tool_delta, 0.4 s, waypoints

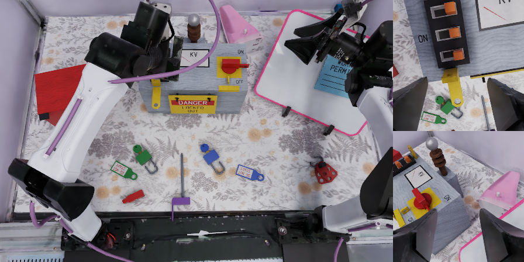R 247 611 447, -81 4 59, 58 21 79, 53. L -95 637 372, 11 81 57, 98 -1 -18, 70. Camera 893, 0 95 31, 100 0 0

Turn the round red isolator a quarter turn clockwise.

R451459550521470489499 L498499505502499500499
